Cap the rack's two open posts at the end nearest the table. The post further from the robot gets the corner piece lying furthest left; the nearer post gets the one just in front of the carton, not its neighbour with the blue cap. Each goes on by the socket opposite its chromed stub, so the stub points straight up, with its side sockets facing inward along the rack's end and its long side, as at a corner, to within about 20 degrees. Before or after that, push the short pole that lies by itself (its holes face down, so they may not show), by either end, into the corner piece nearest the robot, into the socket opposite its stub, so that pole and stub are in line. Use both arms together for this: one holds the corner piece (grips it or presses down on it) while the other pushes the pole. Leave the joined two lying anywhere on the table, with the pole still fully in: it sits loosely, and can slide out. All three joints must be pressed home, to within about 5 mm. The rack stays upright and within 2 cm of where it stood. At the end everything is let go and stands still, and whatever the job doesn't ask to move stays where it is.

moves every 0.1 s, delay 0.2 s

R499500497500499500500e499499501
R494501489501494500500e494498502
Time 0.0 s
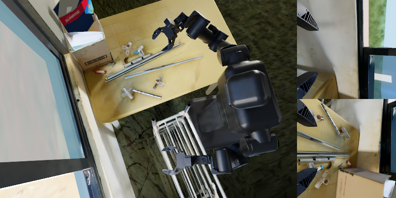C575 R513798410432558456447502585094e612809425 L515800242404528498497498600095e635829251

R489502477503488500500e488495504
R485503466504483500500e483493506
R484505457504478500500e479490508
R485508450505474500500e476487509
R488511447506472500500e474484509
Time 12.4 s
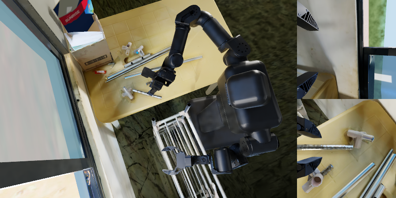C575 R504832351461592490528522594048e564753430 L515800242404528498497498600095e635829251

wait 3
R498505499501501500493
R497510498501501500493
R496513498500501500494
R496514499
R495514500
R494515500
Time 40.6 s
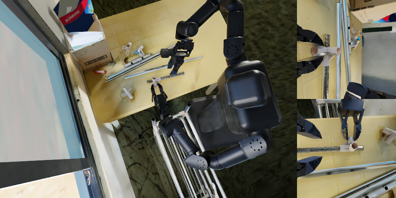C575 R539823382475593472479523595045e609743449 L514842365478531593597498523027e582805244

R492492503505491500500
R492492504505492500500
R496495501503495499500
hold
R503502498
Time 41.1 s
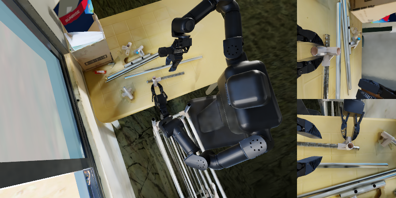C575 R535818385477595478468514594045e605744449 L514842365478531593597498523027e582805244

R505503498
R505503498
R505503497
R505503498
R505503498
R504502498
R504502498
R505503498
R505503497
R505503497
R504502498
R504502498
R504503498
R505503498
R505503498
R505502497
R505503498
R504503498
R504503498
R505502498
R505502498
R504503498
R504503498 L500500500500500500524
R505503498 L500500500500500500524
R505502497 L500500500500500500522
R505502497 L499501500500500500510
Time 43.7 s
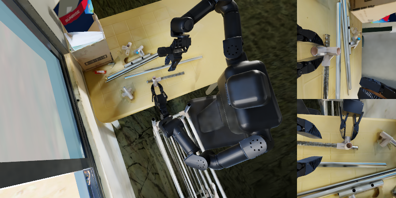C575 R534818385477595478468514594045e604745449 L514842365478531593597498523041e582805244

R504503498
R504503498
R504503498
R505502497
R505502497 L502494492
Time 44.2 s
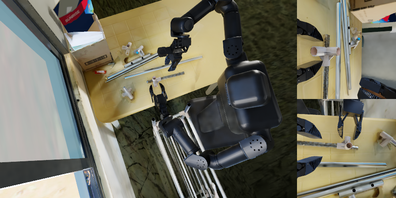C575 R535818385477595478468514594045e604745449 L514842365478531593597498524050e582804242

R504503498 L504487485
R504503498 L503475479
R504503498 L504465480
R505502497 L501475488
R505502497 L500490496
R504503498
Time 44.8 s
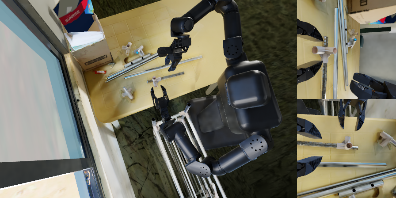C575 R535818385477595478468514594045e604745449 L516831357478530593597498523050e583802235

R504503498
R504503498
R505502497
R505502497
R504503498
R504503498
R504503498
R505502497
R504502497
R504503498
R504503498
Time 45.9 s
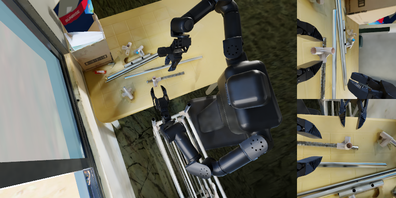C575 R535818385477595478468514594045e604745449 L516832357478531593597498523050e583801234

R505503498
R505502498
R505503498
R504503498
R504503498
R505503498
R505503497
R505503498
R504503498
R504502498
R505502498
R505503497
R505503498
R504503498
R504503498
R505503498 L503499499500502502500e499497497
R505503498 L511497495499506506500e497489489
R505503498 L521494487498512512500e494478479
R504503498 L531494478497516515500e494469471
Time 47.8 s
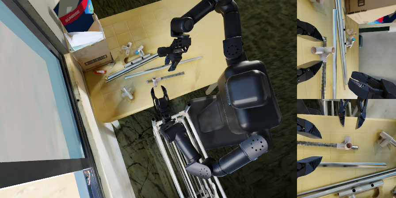C575 R535818385477595478468514594045e604745449 L518831356481530593598501520050e583798231

R505503498 L539498469496518515500e497463467
R504502498 L544500462496519512500e500462467
R504502498 L543500459497517509500e504464470
R503502498 L535500464498513507500e505471476
R503502499 L523500476499509504500e504482486
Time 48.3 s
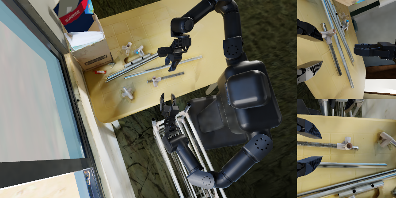C575 R535818385477595478468514594045e604745449 L537829341502531595597523490050e582785218

R503502498 L510500490499504502500e501492495
R503502498 L502500498
R503502498
R503502499
R503502499
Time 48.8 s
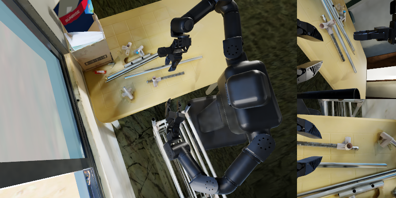C575 R535818385477595478468514594045e604745449 L543829335508533594595526483050e584778212

R503502499
R502502499
R502502499
R502502499
R502501499
R502501499
R502501499
R502501499
R502501500
R502501500
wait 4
L499502486500499497500e505497494
L498505450500496490500e517487478
L494505406501491484500e535476462
L491497378504485483500e550471455
L493485374508481486500e558473459
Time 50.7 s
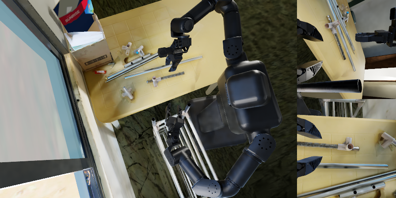C575 R536819385478595477467515593045e604745449 L542830316508530595598514488050e591774206

L498480391509482492500e555479469
L501485429507487497500e537488483
L501494470503494499500e516495494
L501498494
hold
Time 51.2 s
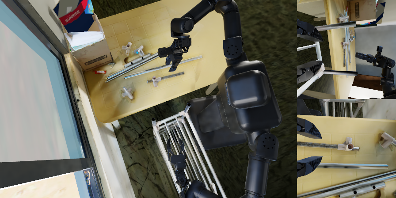C575 R536819385478595477467515593045e604745449 L541823273487519597599500513050e610765191

hold
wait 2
R497500500e499500500
R490500499501499503500e495501499
R480498498502497506500e489504498
R471496495503496508500e483507497
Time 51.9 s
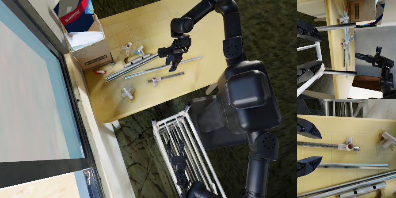C575 R534819385477595478467513593045e602746449 L541823273487519597599500513050e611764191

R462494493504496510500e478510496
R456492490503496513500e476514495
R451491488502496514500e476518494
R447488487500497515500e476523492
R444487488499500515500e477529491
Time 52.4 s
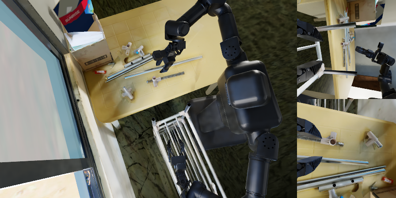C575 R515817382461590482459500591045e593752446 L541823273487519597599500513050e611764191

R444487493497503515500e481536490
R447489500495506514500e487539490
R451491512495510513500e494540490
R456495523494513511500e499542489
R462501536494516510500e505542490
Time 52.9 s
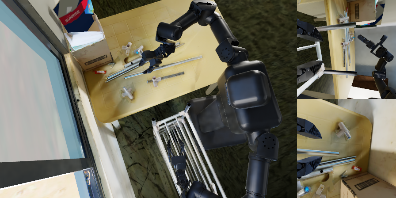C575 R488811381437576483466492594045e586768442 L541823273487519597599500513050e611764191

R470508549495518507500e511540490
R480515558495519505500e515537490
R489520565496520503500e519533491
R499525566497520501500e520528492
R505525563498518500500e519523493
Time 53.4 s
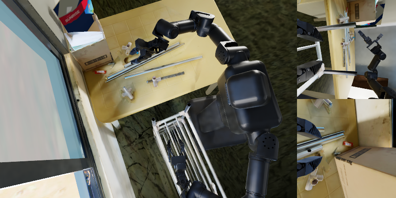C575 R474816407425567500496496600045e590786437 L541823273487519597599500513050e611764191

R510523555499515499500e517519494
R510518542499512499500e514513495
R507511525499508499500e508508497
R503504511500503500500e504503499
R500500503
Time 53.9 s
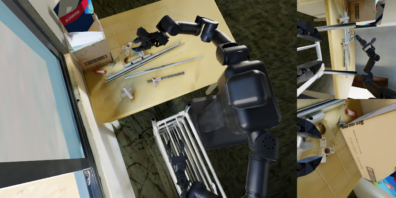C575 R478826430428568516520497598045e597795434 L541823273487519597599500513050e611764191

hold
hold
hold
R496502501
R492506501
R490509501499501500500
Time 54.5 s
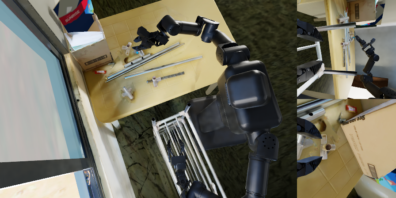C575 R478826431428567517520497598045e597796434 L541823273487519597599500513050e611764191

R490509501
R489509502
R489511502
R489510502
R492507502
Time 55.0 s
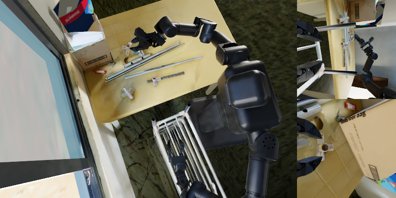C575 R473831432428568517521497598045e594796433 L541823273487519597599500513050e611764191

R493505502
R492506502
R493505502
R495503501
R498500501500501500460
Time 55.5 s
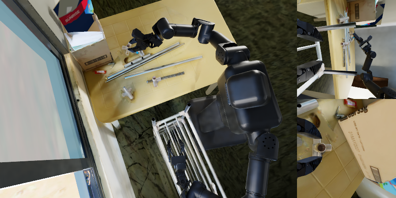C575 R469835433428568517521497598045e592796432 L541823273487519597599500513050e611764191

R499499501500501500460
R499500500500500500463
R500501499500500500474
R500500500500500500474
R500500500500500500474
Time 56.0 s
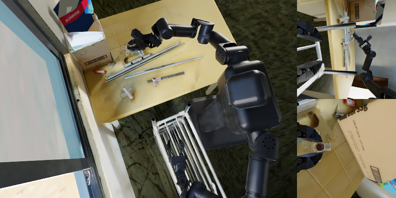C575 R468835433428568518521497598026e591795432 L541823273487519597599500513050e611764191

R500489500
R500478500
R492473498499494498490
R487477495498488496490
R486480496498487494490
R486482495498487493490
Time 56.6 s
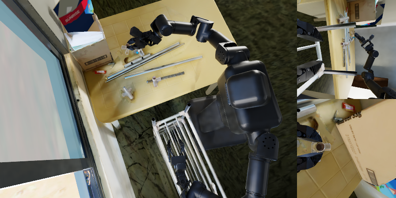C575 R466827431430571509512499599027e586789433 L541823273487519597599500513050e611764191

R485481495498486493490
R485481495498486494490
R486481495498487494490
R487481494497487493490
R486480495497487494490
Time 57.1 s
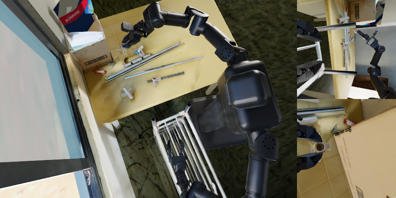C575 R460820427440579489486503599027e573773433 L541823273487519597599500513050e611764191

R485481494498486494490
R491489496499492496490
R496494499
hold
hold
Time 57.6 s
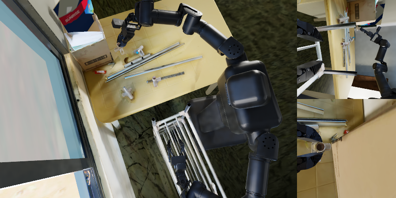C575 R455813425449583476470509595027e563763428 L541823273487519597599500513050e611764191

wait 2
R501501492499498499490e500500500
R507504468494493497490e498499498
R517506437488486493490e495498496
R531506412484480488490e492496493
R547503397480475484490e490494490
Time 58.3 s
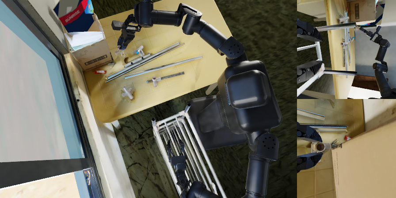C575 R461815407460582459458523588026e561762426 L541823273487519597599500513050e611764191

R564497392477473479490e489493489
R578490399476473475490e489491488
R587481409476473472490e489490488
R591472427477475470490e491489490
R586465444479479469490e492489491
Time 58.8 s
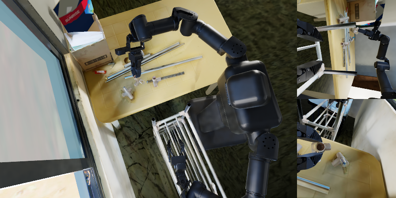C575 R493810358515561422447571546026e557759422 L541823273487519597599500513050e611764191

R575460461482483469490e493489492
R560461474485487471490e494490492
R544464483488490475490e495491494
R529473491491494481490e497493496
R516484495495497489490e499495498
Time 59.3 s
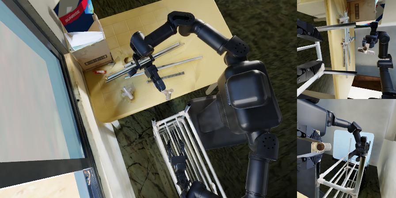C575 R528789338558512419486599505026e554754418 L541823273487519597599500513050e611764191

R506495499499499496490e500498499
R502498500
hold
hold
hold
